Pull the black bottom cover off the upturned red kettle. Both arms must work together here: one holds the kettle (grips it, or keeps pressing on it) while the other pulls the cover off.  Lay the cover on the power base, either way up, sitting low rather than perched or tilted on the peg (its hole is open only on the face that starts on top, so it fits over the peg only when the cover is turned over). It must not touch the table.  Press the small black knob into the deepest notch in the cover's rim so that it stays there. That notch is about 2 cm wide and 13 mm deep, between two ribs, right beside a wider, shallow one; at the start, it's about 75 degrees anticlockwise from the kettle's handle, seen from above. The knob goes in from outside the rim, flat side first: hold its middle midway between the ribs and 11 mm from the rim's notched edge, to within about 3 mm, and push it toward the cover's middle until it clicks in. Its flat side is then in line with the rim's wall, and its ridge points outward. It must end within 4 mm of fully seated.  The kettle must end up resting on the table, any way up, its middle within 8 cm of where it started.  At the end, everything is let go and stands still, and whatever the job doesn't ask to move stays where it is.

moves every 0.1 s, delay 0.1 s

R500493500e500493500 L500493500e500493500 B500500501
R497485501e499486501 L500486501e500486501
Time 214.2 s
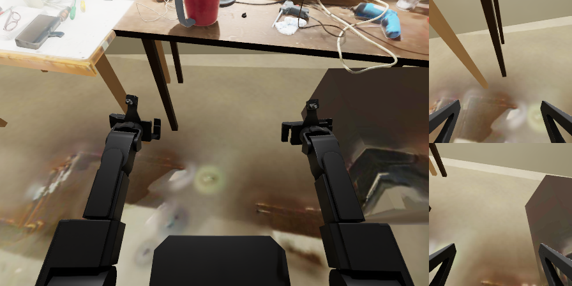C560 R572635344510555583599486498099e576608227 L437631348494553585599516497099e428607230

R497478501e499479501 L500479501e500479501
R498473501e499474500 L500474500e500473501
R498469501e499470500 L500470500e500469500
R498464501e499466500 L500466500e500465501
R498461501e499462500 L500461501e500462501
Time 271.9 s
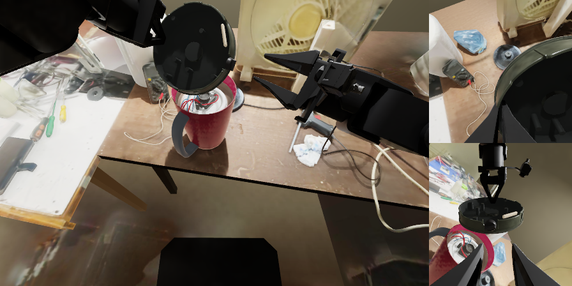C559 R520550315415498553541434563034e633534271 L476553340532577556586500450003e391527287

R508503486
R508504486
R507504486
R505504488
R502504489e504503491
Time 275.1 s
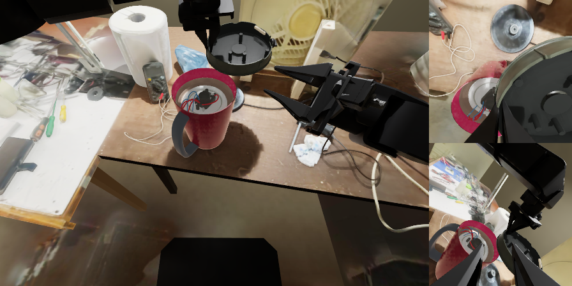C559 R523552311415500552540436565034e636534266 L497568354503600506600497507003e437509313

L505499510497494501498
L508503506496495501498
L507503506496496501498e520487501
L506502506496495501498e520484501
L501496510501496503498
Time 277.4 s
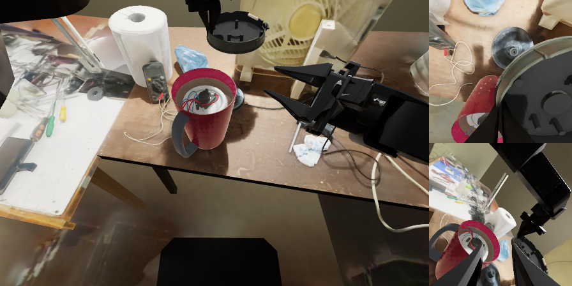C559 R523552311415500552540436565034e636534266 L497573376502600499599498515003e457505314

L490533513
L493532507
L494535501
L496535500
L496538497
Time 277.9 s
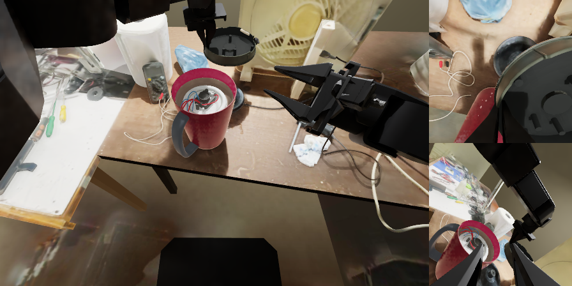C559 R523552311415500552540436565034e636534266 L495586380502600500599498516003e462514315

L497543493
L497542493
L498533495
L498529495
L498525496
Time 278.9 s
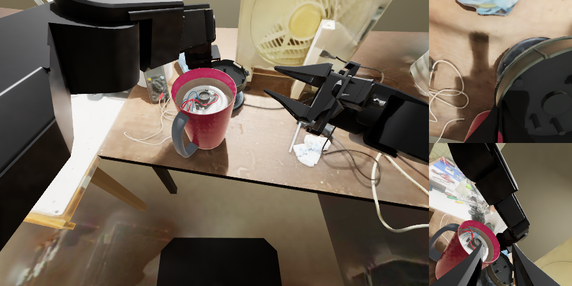C559 R523552311415500552540436565034e636534266 L492611378501600500599499516003e465529314

L500511496
L500511496
L500511496
L500511496
L500509496
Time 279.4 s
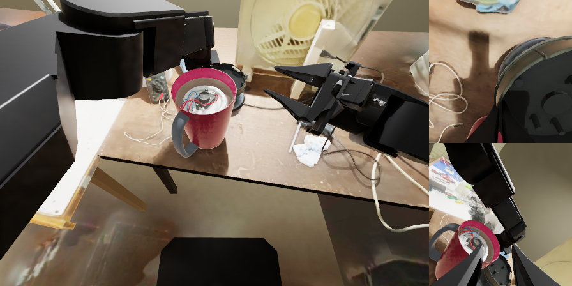C559 R523552311415500552540436565034e636534266 L492615377501600500599499516003e465531314

L501506497
L501504498
L501503498
L501503497
L501504497
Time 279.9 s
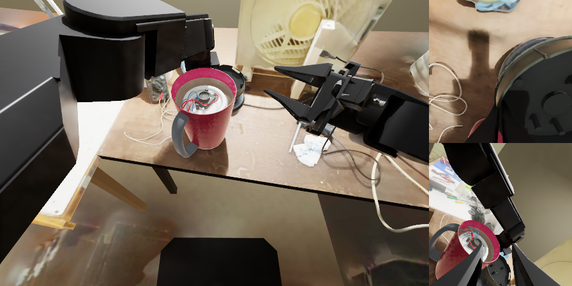C559 R523552311415500552540436565034e636534266 L492616377501600500599499516003e465532314

L501503497
L500502498
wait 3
L500500500
L500500499
L501501499
L501502499
L500503498
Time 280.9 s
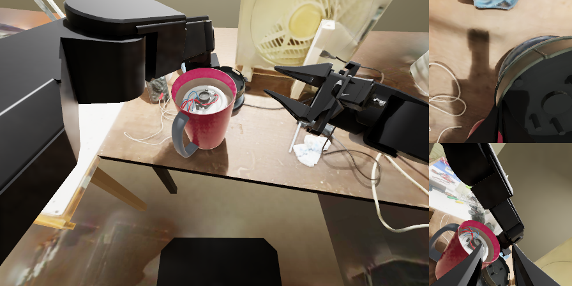C559 R523552311415500552540436565034e636534266 L492617376501600499599499516003e465533314

L501504498
L501505498
L500506498
L501506499
L501505500
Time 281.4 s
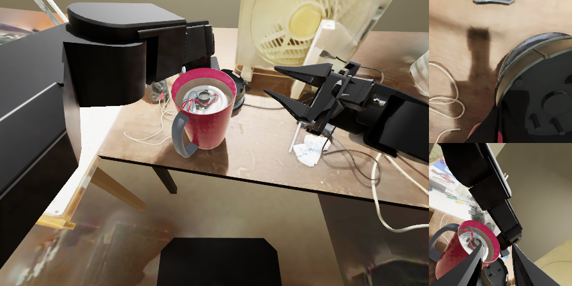C559 R523552311415500552540436565034e636534266 L492620375501600499599499516003e466534314

L500505501
L500506501
L500507501
L500509499
L499507498
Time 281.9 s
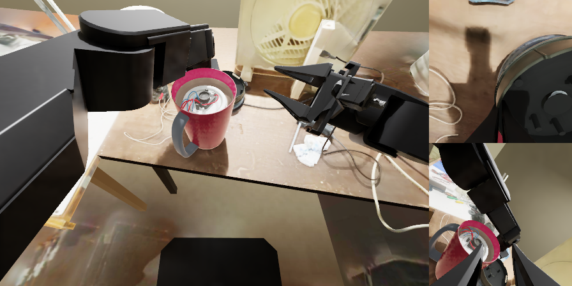C559 R523552311415500552540436565034e636534266 L492622376502600500599498516003e468536313

L499505498
L499504497
L499504497
L499502498
hold
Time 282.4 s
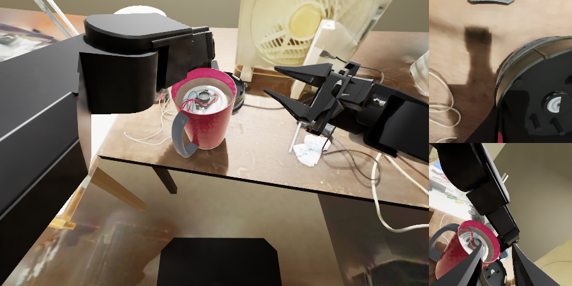C559 R523552311415500552540436565034e636534266 L492623376502600500599498516003e469537313

hold
L499504499
L499506499
L500505499
L501504501
L501504502
L500503501
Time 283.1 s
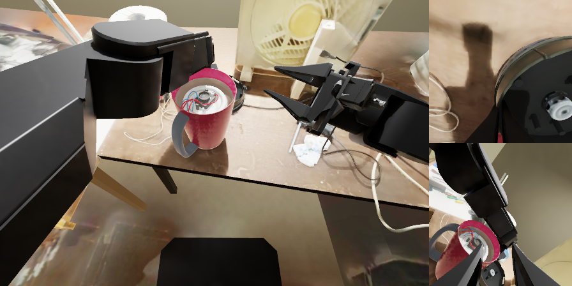C559 R523552311415500552540436565034e636534266 L492626376502600499599498516003e471539312

L499501501500499500531
L499500501500500500531
L499500501500499501524
L501498501500500500505
L501498500
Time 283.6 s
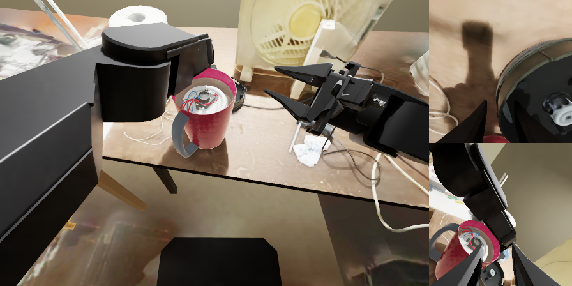C559 R523552311415500552540436565034e636534266 L492627376502600499599499517032e473540311

hold
L503498500
hold
L497499501
L496499501
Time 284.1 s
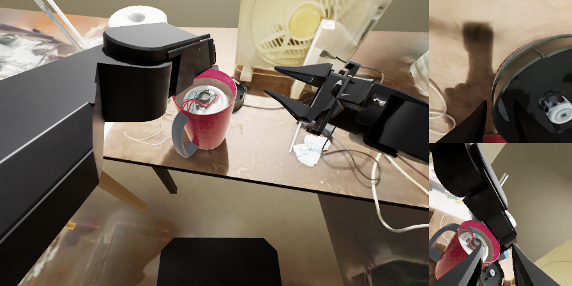C559 R523552311415500552540436565034e636534266 L493627375502600499599498516032e472540311

hold
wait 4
L499485500
L500472500
L501457501
L504447502502502499500
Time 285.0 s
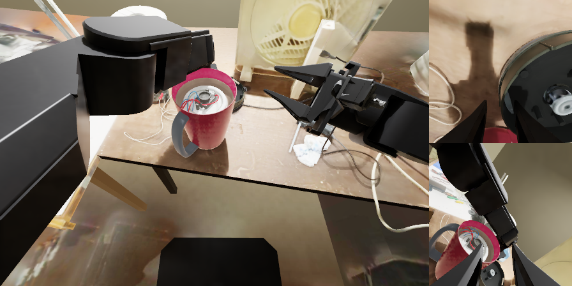C559 R523552311415500552540436565034e636534266 L490620375500600498598501518032e464534313

L505445496503504499500
L503447489504504499500
L497447483506504499500e449471498
L493446480508505500500e447474495
L493448474509506499500
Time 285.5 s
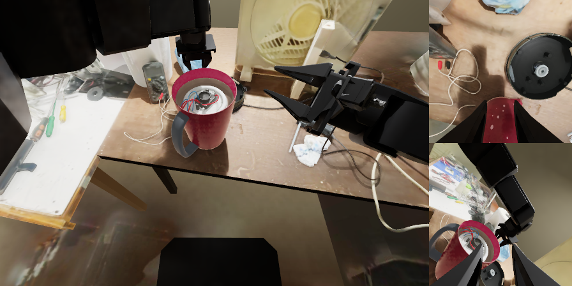C559 R523552311415500552540436565034e636534266 L486594371498600507598501518032e444519314

L492449470511506500500
L491448469512507500500
L489448469512507501500
L495467481508505501500
L503485492503504500500
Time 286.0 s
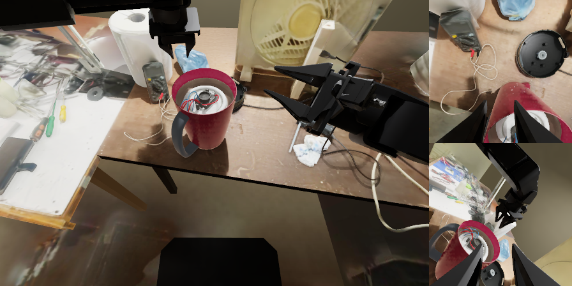C559 R523552311415500552540436565034e636534266 L478572359496597525599500513032e425508309

L503497499
L502499500
L502499500
L502499500
L502499500
L502499500
L502499500
L502499500
L502499500
L502499500
hold
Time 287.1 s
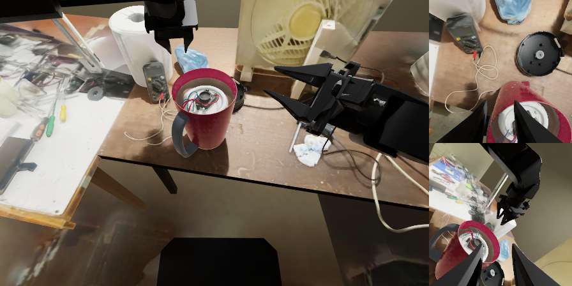C559 R523552311415500552540436565034e636534266 L479572359497597526599500512032e424506308

hold
hold
hold
hold
hold
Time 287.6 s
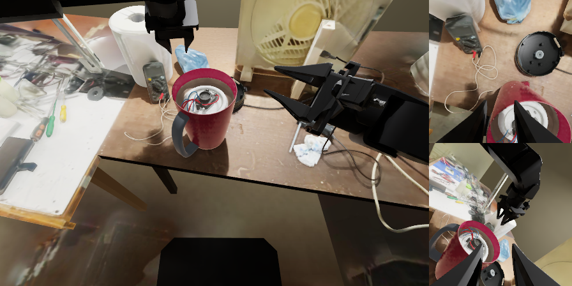C559 R523552311415500552540436565034e636534266 L479572359497597526599500512032e424506309

hold
hold
hold
hold
hold
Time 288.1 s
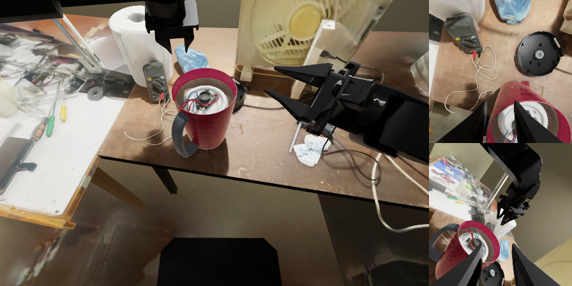C559 R523552311415500552540436565034e636534266 L479572359497597526599500512032e424506309

hold
hold
hold
hold
hold
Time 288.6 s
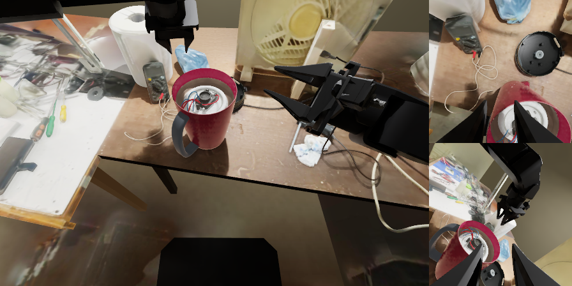C559 R523552311415500552540436565034e636534266 L479572359497597526599500512032e424506309

done
